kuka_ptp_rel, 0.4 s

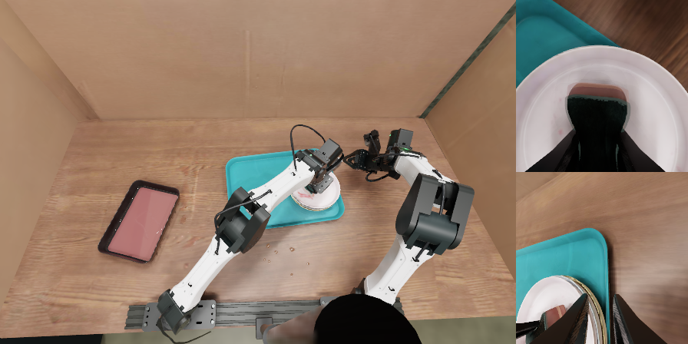R joints -20 119 81 -29 -40 -6, 471 -308 93, 51 49 -71, 7 -84 -54, 22. L joints -48 148 133 -51 0 1, 402 -192 65, 27 -31 -91, -75 -66 0, 30. Camera -1 37 847, 50 -2 -87, -3 -100 1

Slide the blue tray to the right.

R: GRIP(23.5)
L: PTP_REL {A1 -0.04, A2 0.52, A3 0.98, A4 -0.81, A5 -0.02, A6 -0.04}
L: GRIP(62.5)
